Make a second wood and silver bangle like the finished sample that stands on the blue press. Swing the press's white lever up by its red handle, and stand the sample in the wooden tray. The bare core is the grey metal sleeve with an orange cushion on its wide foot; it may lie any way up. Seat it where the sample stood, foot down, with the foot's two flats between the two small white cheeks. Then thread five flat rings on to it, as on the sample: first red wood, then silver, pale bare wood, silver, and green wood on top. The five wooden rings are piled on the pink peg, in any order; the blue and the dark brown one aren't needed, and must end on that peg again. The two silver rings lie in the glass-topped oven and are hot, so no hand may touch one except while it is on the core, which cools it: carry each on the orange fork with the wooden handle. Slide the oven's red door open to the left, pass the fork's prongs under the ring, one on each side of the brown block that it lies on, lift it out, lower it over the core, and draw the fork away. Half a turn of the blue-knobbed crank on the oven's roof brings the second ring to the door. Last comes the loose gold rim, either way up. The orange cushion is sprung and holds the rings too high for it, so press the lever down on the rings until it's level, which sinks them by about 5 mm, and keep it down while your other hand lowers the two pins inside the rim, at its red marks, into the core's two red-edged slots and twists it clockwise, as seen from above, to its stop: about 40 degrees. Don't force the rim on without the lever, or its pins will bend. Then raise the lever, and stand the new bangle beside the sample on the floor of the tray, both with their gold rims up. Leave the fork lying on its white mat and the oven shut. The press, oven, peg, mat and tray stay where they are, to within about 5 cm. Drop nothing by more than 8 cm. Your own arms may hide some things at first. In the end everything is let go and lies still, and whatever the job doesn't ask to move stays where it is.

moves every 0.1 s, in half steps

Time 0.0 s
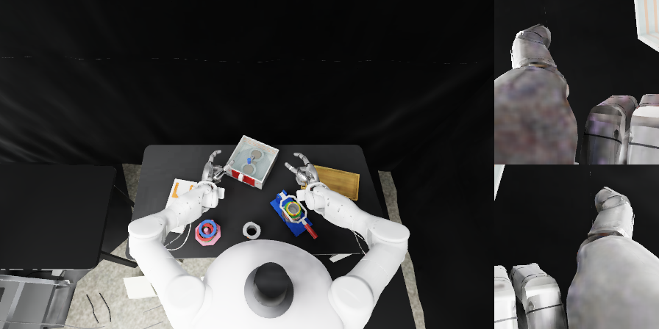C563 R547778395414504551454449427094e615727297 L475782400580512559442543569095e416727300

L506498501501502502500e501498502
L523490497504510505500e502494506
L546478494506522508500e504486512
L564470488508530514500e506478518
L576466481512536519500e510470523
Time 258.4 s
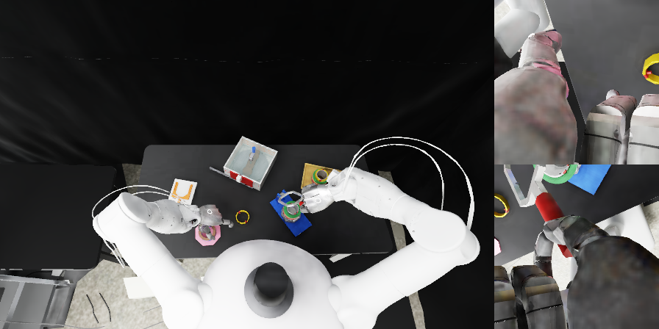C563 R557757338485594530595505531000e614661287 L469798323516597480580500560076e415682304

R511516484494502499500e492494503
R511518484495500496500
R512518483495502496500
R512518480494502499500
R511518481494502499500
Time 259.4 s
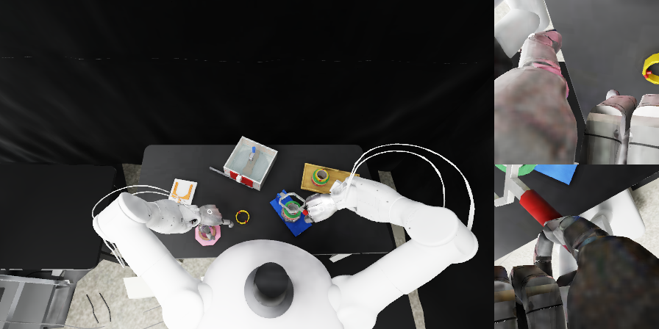C563 R563767330489597521596505528000e614662289 L469798323516597480580500560076e415682304

R511522484494502499500
R511520484493502498500
R507516489
R505518491494502499500
R507524489492502499500e492506516
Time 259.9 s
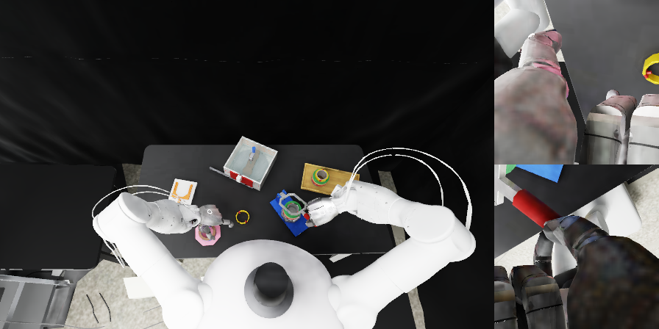C563 R565772327490598516596506526000e614664290 L469798323516597480580500560076e415682304

R507526487493502498500
R507524487494502499500
R509524488494502499500
R507524489493502498500
R505520491
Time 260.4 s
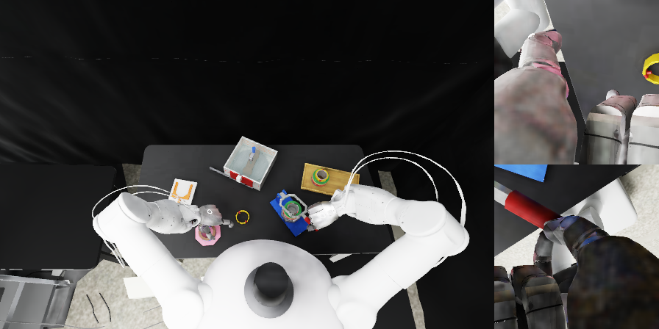C563 R567778324491599511597506524000e614667294 L469798323516597480580500560076e415682304

R505520491496500498500
R505524491494502499500
R505526491493502498500
R504526492493500498500e490514520
R504520495
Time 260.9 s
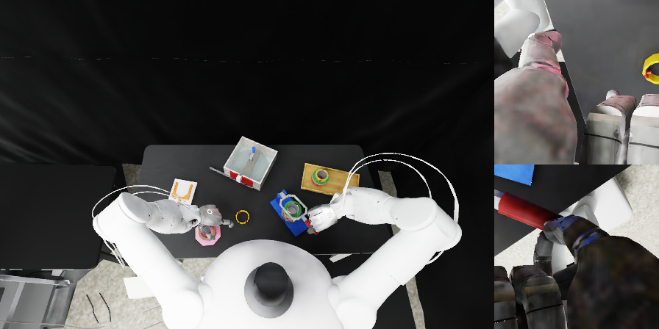C563 R568784321493600506597506523000e613671297 L469798323516597480580500560076e415682304

R504520495494502499500
R504524492494502499500
R502518493
R502516496496502498500
R502520496493502498500
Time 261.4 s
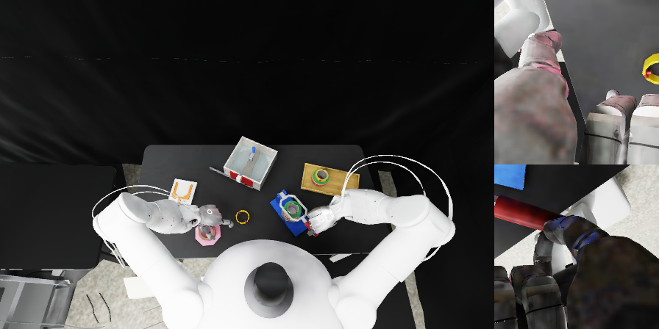C563 R569790320494600501598506521000e612674300 L469798323516597480580500560076e415682304

R502522496494500499500
R504522495494500499500
R502502496497502500514
R499480498500500500509
R498476501
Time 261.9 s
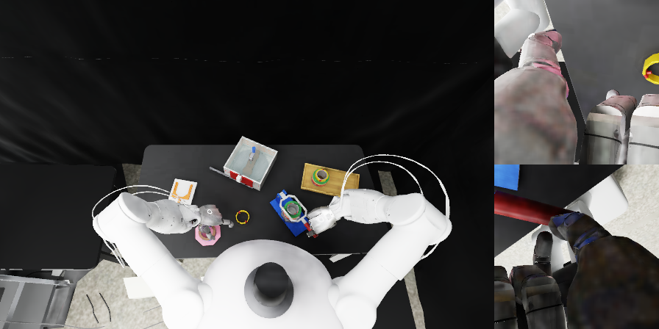C563 R570790320494600499598506521007e611675301 L469798323516597480580500560076e415682304

R500476500500500500518
R500474500500500500518
R500484500500500500508
R500484500500500500519
R500476500500500500519e486476495
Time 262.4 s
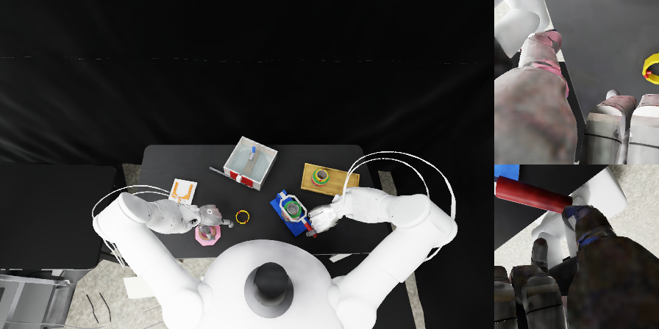C563 R570784319494600499598506521035e610670299 L469798323516597480580500560076e415682304

R500484503500500500509e486480501
R498482501500500500520
R500474500500500500519
R498484501500500500509
R500484500500500500519
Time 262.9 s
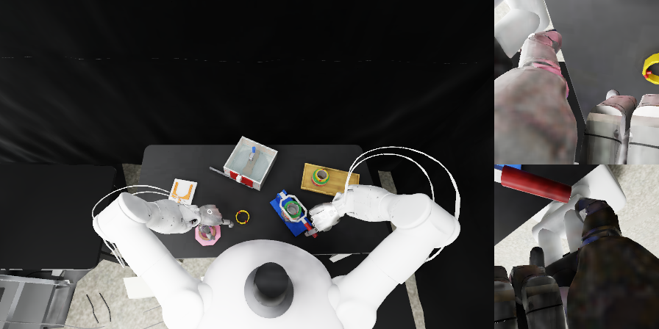C563 R570779320494600499598506521062e608666298 L469798323516597480580500560076e415682304

R500476500500500500519
R498484501500500500509
R500496500
hold
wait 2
R490504513502504499500e493502508
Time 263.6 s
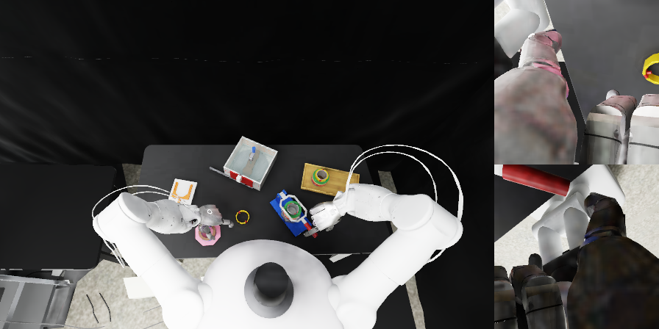C563 R569777320495600499598506520075e606665298 L469798323516597480580500560076e415682304

R460520546504516495500e478514530
R417542580504530492500e457534559
R376560594504538495500e438556576
R340572587500544497500e426578581
R314578561494548499500e420594573
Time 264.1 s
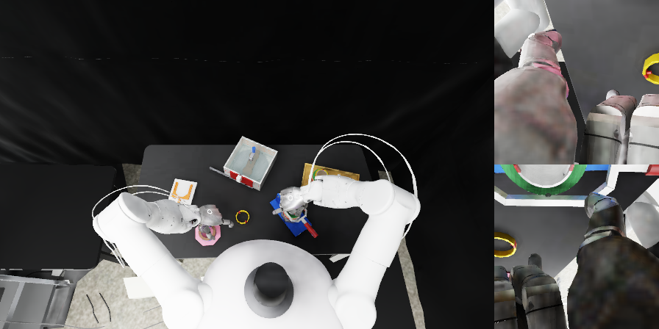C563 R537791343499600503599502485075e593678313 L469798323516597480580500560076e415682304

R307574526490546503500e419602558
R325562497484540505500e426598542
R363546480480532503500e441580525
R418528480486520501500e463550511
R471512489496506501500e487518503
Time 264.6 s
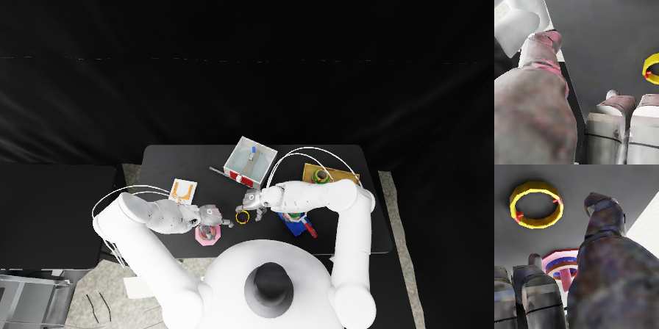C563 R502802343495599491590500457075e577698322 L469798323516597480580500560076e415682304

R496502498
hold
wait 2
R495510504
R488520507
R484522505
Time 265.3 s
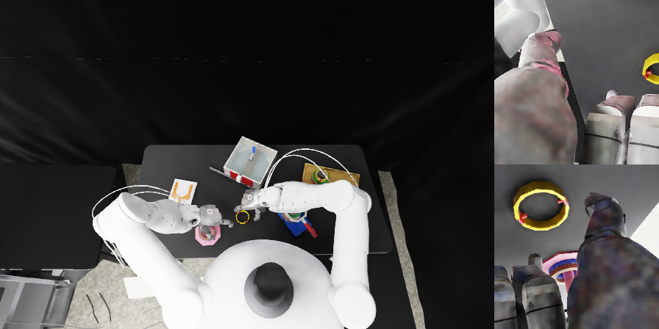C563 R500805344495600491590501457075e575700323 L469798323516597480580500560076e415682304

R485522504
R485522504
R485524504
R485524504
R487524503e496534498
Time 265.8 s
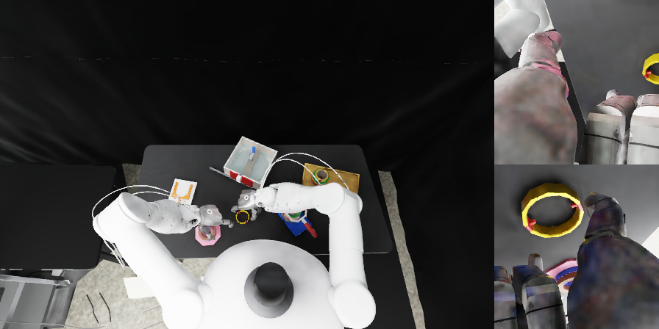C563 R496811346495600492590501457075e571707323 L469798323516597480580500560076e415682304

R487524503e498536497
R496528501
R499528498
R500522497
R500514497
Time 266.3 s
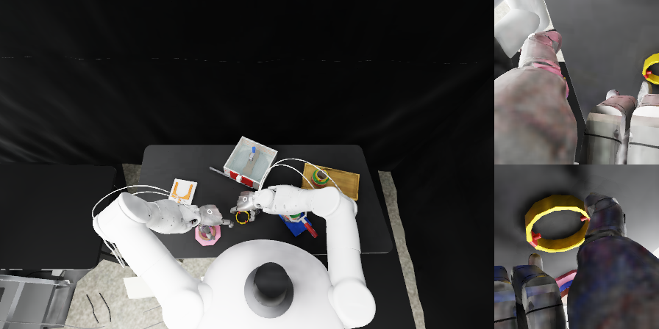C563 R495818346495599491590501457075e570713322 L469798323516597480580500560076e415682304

R499510498e508520497
R499506498500498500490e508516497
R503504500499498498490
hold
hold
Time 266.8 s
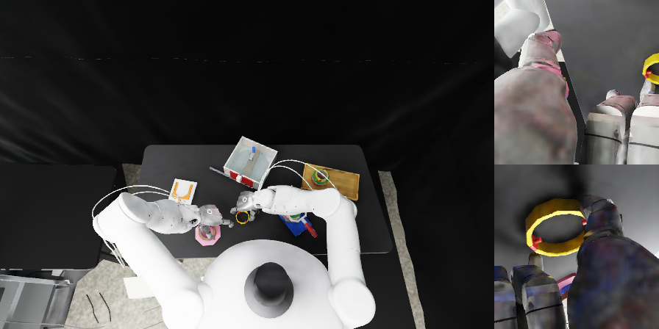C563 R495819346496600491591500458068e570715322 L469798323516597480580500560076e415682304

hold
hold
R502500499500500500488
R500500497500500500488
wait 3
R500488500
R500476500
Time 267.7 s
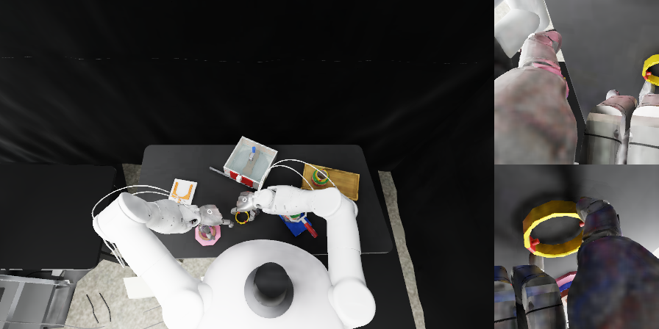C563 R495817345496599491591500458062e571714322 L469798323516597480580500560076e415682304

R500472503
R500472503
R501472502
R500474500e520492500
R498474501e520492500
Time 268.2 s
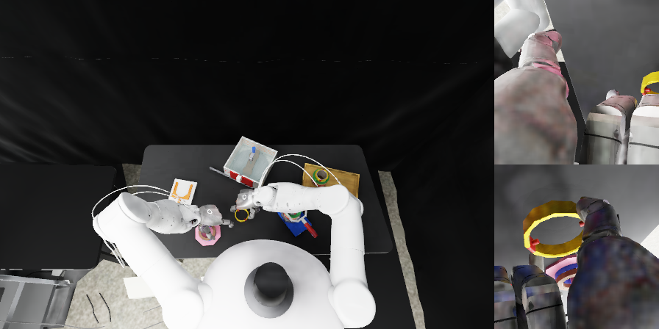C563 R495810346496600491591500458061e574709322 L469798323516597480580500560076e415682304

R501474502
R501470502
R500472500
R498472501
R500474500
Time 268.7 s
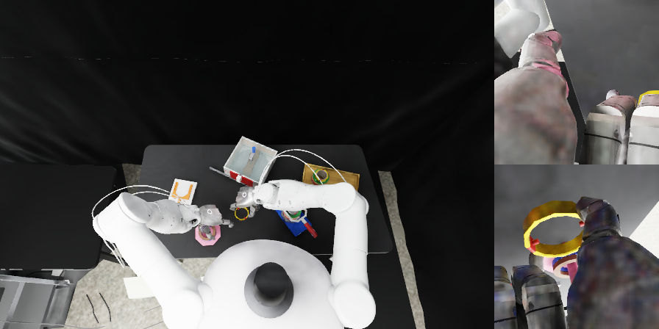C563 R495802346496599491591500458061e577705322 L469798323516597480580500560076e415682304

R501486502
hold
hold
hold
R554490517500500497500e528476496
R667464545502500493500e584424478
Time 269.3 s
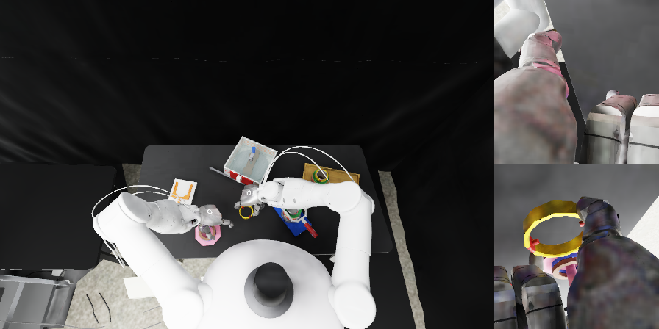C563 R506799348498600491591498459061e582700321 L469798323516597480580500560076e415682304

R736436549504502495500e621394454
R683438527503504500500e597420449
R572470507e542468475
R511494501
hold
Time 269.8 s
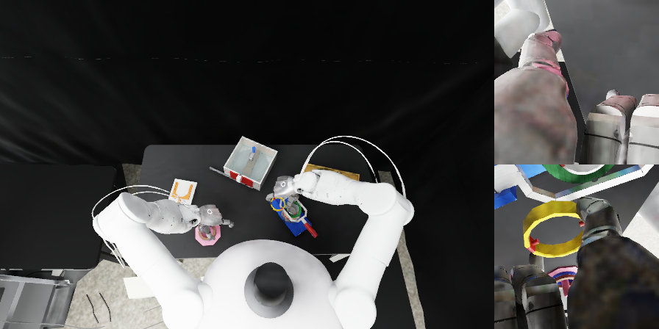C563 R535791353499600492590498457061e599686314 L469798323516597480580500560076e415682304

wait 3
R538502496498502501500e517496489
R607504485498504504500e553488467
R615502479498504507500e558488460
R553498489e528494481
R507498499
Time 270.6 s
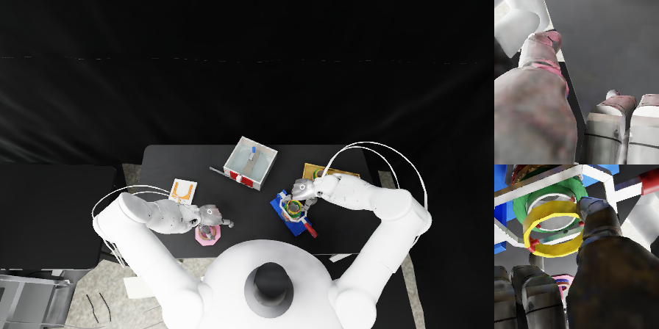C563 R553791350495599491589500455061e607684308 L469798323516597480580500560076e416682305

hold
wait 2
L509502505e505502506
L541506516504502502500e520510520
L582512527508504501500e538522536
L623514528508506497500e558534549
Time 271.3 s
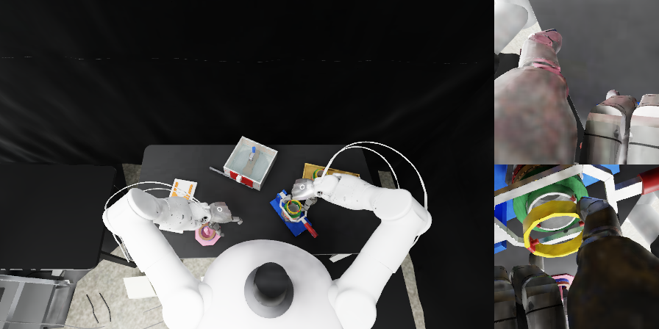C563 R553791350495599491589500455061e607684308 L483800327516597484581497559076e422686310

L662512519508504494500e572546553
L692506500509502488500e582558550
L711494478505502484500e587566544
L712480457500500480500e589570532
L695466444497496480500e583566522
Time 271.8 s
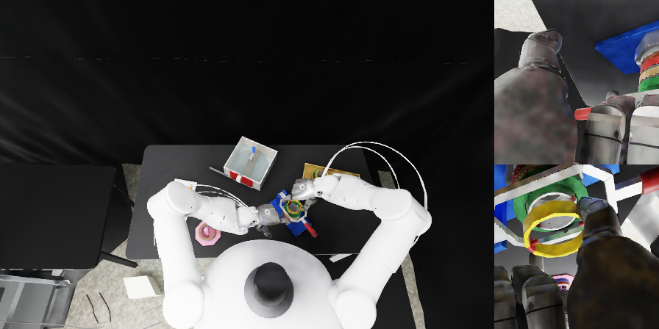C563 R553791350495599491589500455061e607684308 L536797324530595489579482559076e443701321

L665460442495496481500e573558512
L623462450493496485500e556544504
L571476467495498491500e534526501
L526492488e513510500
L503500498
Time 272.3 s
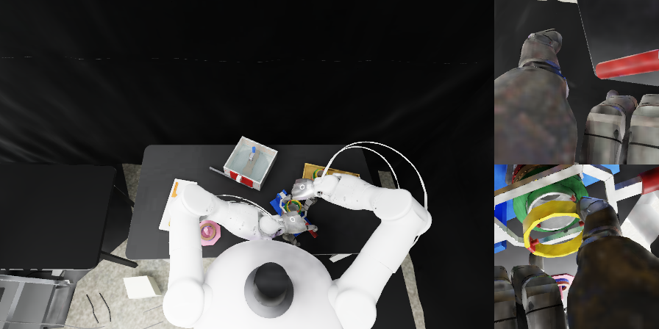C563 R553791350495599491589500455061e607684308 L559790316539591487576477561076e454710322

hold
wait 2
L499508498
L498516494
L498516494
L499512496
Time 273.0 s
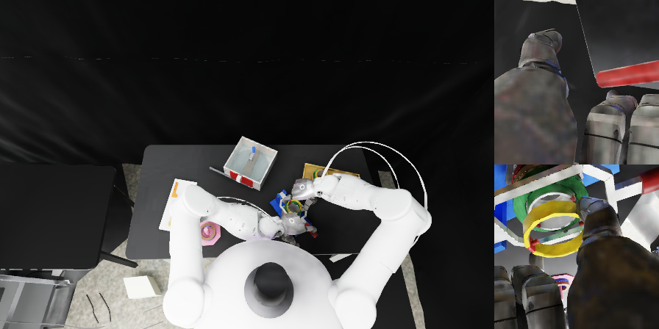C563 R553791350495599491589500455061e607684308 L558793315539591487576477561076e454712322

L500512497
L502512499e492522493
L502510499e491524495
L499512498
L499512498
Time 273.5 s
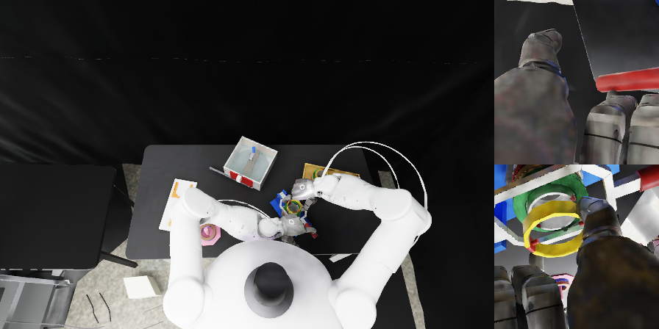C563 R553791350495599491589500455061e607684308 L558796315539591487576477561076e453716321

L502506499
L502504499
L500508497e494516495
L500508497e492520493
L499508498
